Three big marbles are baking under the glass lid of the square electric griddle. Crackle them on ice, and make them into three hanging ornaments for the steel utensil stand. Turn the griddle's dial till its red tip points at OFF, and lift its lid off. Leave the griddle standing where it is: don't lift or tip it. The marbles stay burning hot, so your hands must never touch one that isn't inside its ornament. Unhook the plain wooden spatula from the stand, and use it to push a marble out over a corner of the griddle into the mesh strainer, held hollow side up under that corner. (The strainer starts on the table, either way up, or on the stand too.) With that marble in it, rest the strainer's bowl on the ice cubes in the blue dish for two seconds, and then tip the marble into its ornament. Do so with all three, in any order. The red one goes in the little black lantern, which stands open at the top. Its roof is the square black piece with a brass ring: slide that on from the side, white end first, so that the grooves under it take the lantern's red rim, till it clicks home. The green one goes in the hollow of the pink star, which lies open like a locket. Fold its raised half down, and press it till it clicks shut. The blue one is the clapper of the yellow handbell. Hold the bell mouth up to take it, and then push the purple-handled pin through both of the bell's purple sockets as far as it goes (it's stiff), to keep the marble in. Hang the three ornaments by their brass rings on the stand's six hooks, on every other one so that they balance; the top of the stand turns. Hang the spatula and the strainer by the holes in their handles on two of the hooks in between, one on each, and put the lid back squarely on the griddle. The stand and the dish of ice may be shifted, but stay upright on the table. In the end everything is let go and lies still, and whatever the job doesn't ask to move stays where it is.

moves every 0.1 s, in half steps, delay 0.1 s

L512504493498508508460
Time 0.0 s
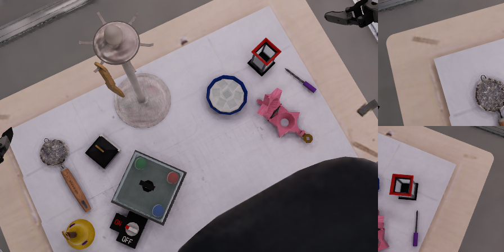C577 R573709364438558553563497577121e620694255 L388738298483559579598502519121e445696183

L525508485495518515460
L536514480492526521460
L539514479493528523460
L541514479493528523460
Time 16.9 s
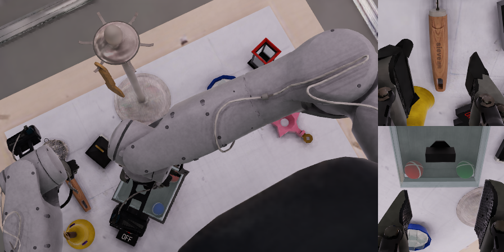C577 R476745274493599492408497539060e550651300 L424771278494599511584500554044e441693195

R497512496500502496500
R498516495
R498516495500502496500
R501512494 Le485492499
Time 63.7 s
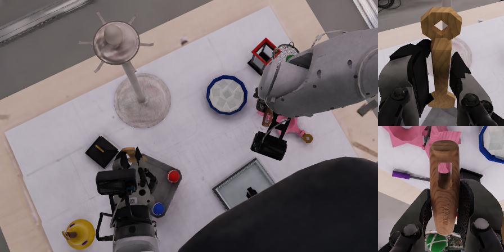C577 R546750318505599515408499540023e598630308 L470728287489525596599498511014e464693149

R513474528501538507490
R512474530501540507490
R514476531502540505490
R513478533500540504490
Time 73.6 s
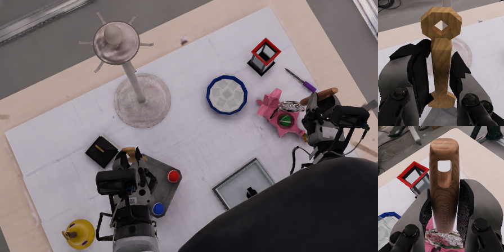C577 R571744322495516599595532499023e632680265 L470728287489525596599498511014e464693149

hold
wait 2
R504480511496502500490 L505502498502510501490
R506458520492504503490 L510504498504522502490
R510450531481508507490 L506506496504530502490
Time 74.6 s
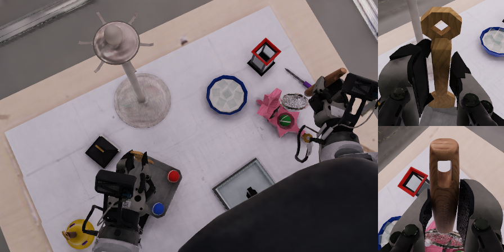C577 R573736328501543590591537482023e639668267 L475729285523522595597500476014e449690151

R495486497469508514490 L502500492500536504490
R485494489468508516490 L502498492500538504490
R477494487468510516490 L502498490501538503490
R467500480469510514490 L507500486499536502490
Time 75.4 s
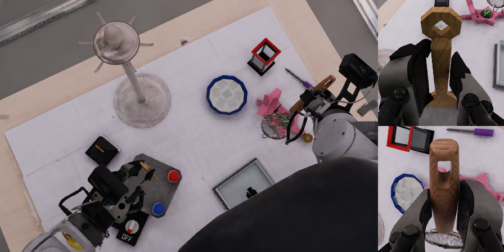C577 R562740318498581559578538450023e638667270 L480728277570524568570500428014e432684161

R436522472473512516490 L506510487496528500490
R450518479481510513490 L503510493496518498490
R452522480484508510490 L500504500498506499490e475486519
R448532475480508510490e464526520 Le474482512
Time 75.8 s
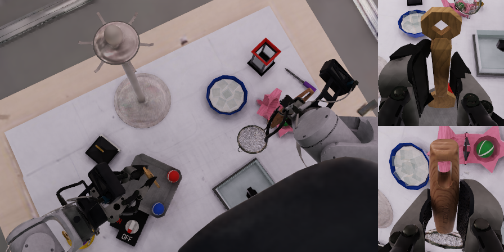C577 R553744313495589546571535439023e632676270 L481730275578525558560497420014e428683166

R445534472479508512490e463518527
R450536479481508511490
R449544476481508511490
R449550472480508510490 Le485486508
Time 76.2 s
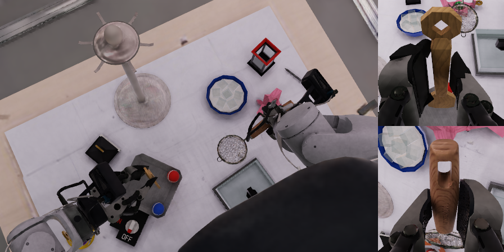C577 R542752308490594533564531430023e626681272 L481730275578526557559498420014e426681167

R465532481486506507490e477510516 Le482484509
R470536484488506507490e481504517
R468548487487506509490
R467562480483506508490
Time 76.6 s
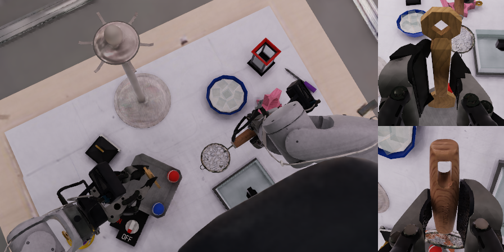C577 R535761304486596523559527424023e620685273 L481730275578525557559498420014e424679168

R476540484488504506490
R480542486488506506490 Le488488507
R480556486488508507490 Le485486508
R481564484486506507490
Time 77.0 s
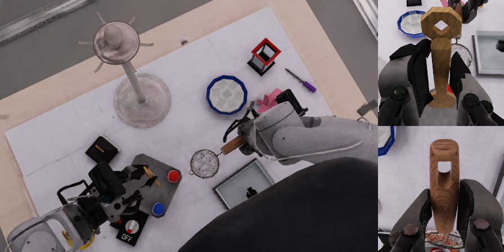C577 R530771301481597515554523419023e616688273 L481730275578525557560498420014e423679169

R487546485488504506490e485506504
R485532491491504505490e484506506
R481526493494504504490
R479524492494504504490
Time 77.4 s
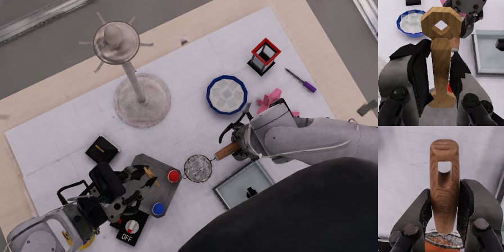C577 R528779299479597509551519416023e613690272 L481730275578525557559498420014e422678169

R484516492
R485506495 Le490490506
R483500494 Le489490508
R483498494
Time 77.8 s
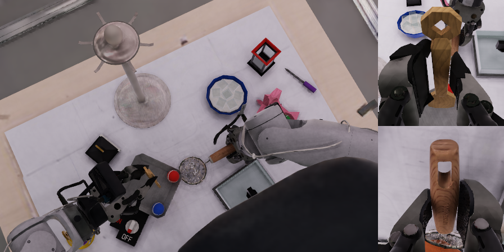C577 R524781297477597507550518415023e610692272 L481730275578525557560498420014e421677170

R485498495
R485500495
R483500494
R488500497
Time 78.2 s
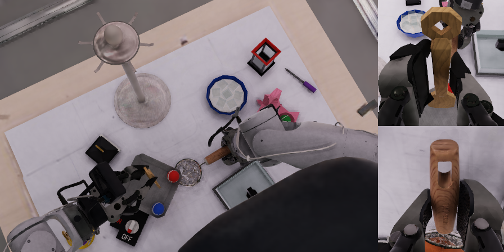C577 R522781296478597507550518415023e608693272 L481730275578525557559498420014e421677170

R494498499
R496498500
R496498500
R496498500
R496496500
R496496500
R497498501
R497498501
R497498501
R497498501
R497498501
R497498501
R497498501
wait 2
L504514502
L507526503
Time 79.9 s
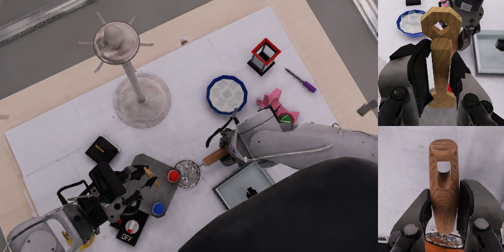C577 R521782296478597507550518415023e607694271 L481731275578525557559498420014e421677171

L511536505
L511534505
L513530506
L514524504
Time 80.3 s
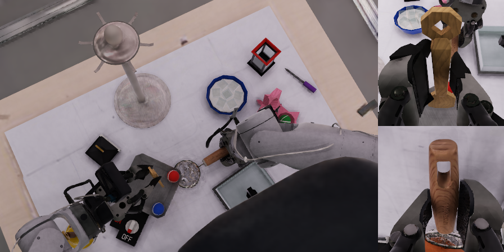C577 R521782296478597507550518415023e607694271 L483737276578525557559498420014e423680173

L517512506
L521506508
L523502508
L523500508
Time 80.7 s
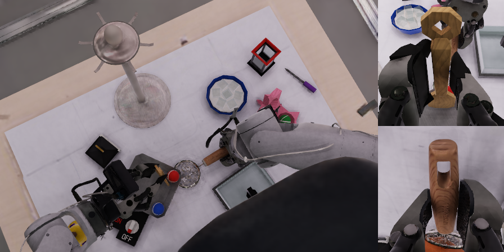C577 R521781296478597507550518415023e607694272 L487739278578525557560498420014e425682174

L521500508
L519500507
L515500505
L515500505
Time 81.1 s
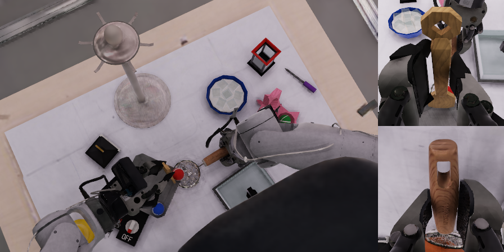C577 R521781296478597507550518415023e607694272 L490739279578525557559498420014e427684175

L515500505
L517500506
L512500503
L506500501
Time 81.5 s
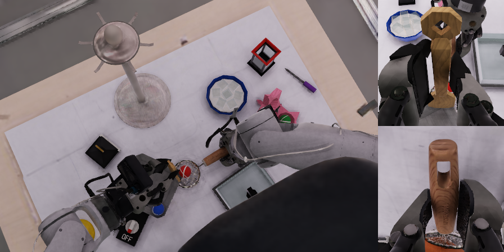C577 R521781296478597507550518415023e607694272 L493739280578525557559498420014e427684176

hold
hold
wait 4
R520498509 L493480497
R539496516 L486458496
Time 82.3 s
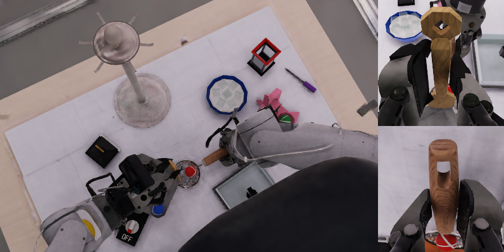C577 R521781296476597507550518415023e609693272 L493738280578525557559497420014e426683175

R551490522500508500490 L478444494
R554490517498516499490 L479442492
R541466515498522499490 L487464494
R532446517498526499490 L495488497
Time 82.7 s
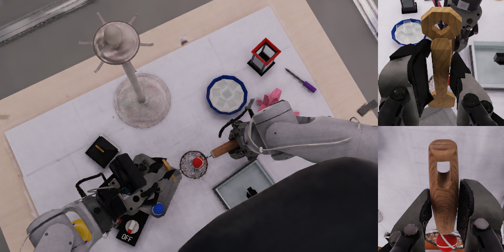C577 R528776300476597509540518410023e615690272 L490727279578525557559498420014e423680172

R519448516499520502490
R522450519500516500490
R525446523498516499490
R521440530498516499490
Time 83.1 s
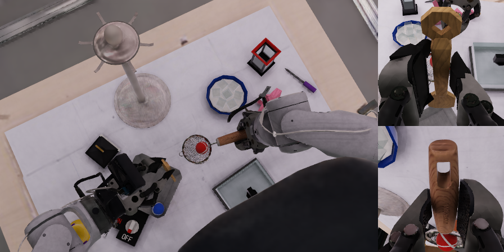C577 R530764304474596511526518405023e620686272 L490727279578525557559498420014e423679172

R526446539499514497490
R529448547501512498490
R533450551502510496490
R539466558502508496490
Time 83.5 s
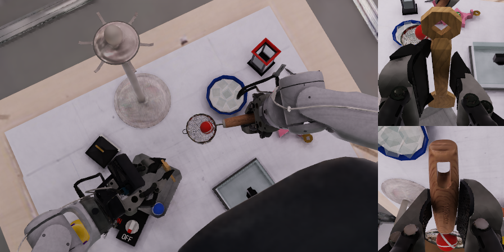C577 R534752312475596512517517403023e623682274 L490727278578525557559498420014e423679172

R543480564502504496490
R547490564501504494490
R543510564501502494490
R541530564501498494490
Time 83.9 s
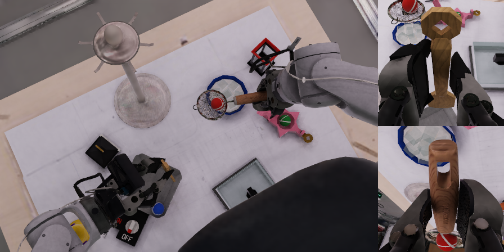C577 R540749322476596513515517403023e624679277 L490728278578525557559498420014e423679172

R541542559501496494490
R533554547501496494490
R528562535501494494490
R521560525499494493490
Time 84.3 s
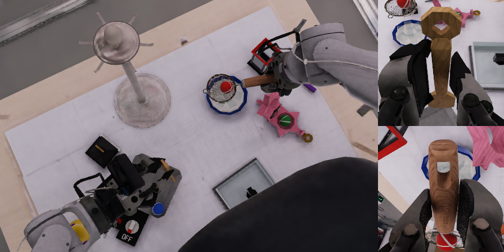C577 R546758335477596514520519404023e622680279 L489728278578525557559498420014e423679172

R518546517499496493490
R513538510500496496490
R511538505500494496490e491494514
R511536501498494495490e491492515
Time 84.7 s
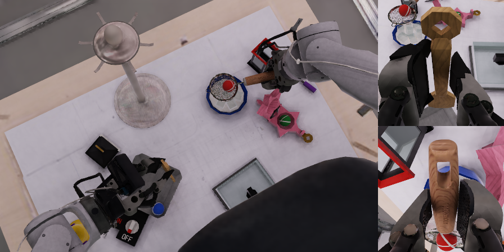C577 R546765337478597514523519404023e618681280 L489728278578525557559498420014e423679172

R515528505501496494490
R515522505501498494490
R509522500
R509522500500496496490
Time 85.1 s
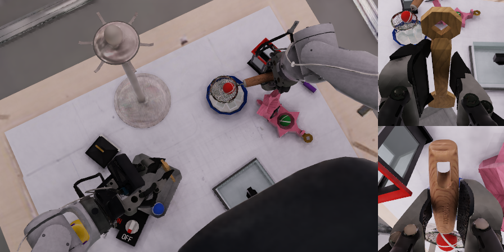C577 R547769339479597514525519405023e617680282 L489728278578525557559498420014e423679172

R511522501e497492512
R512522499e496490514
R515514501
R515510501
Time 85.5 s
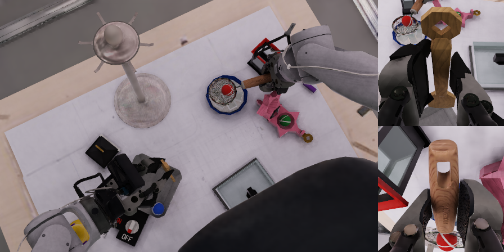C577 R547772339479597514527519406023e616680283 L489728278578525557559498420014e423679172

R513508500
R513506500
R512506499
R512506499
R512506497
R512506497
R512508497
R512508497
R512506497
R512508497
R512508497
R512508497
R512508497
R512506497
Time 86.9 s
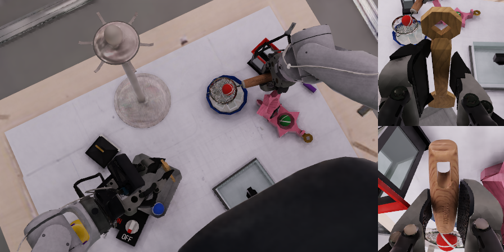C577 R547772339480597514527519406023e616680283 L489728278578525557559498420014e423679172

R508504497
R505504498
R505504498
R505504498
R504502497
R504502497
R504502497
R504502497
R504502497
R503502499
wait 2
R503504499
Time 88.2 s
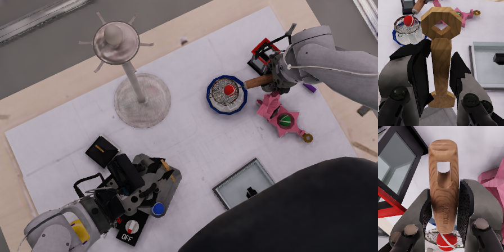C577 R548772339481597514527519405023e616680283 L489728278578525557559498420014e423679172

R503506499
R500506500
R500506500500498500490
R498506499
R500506500e497490512
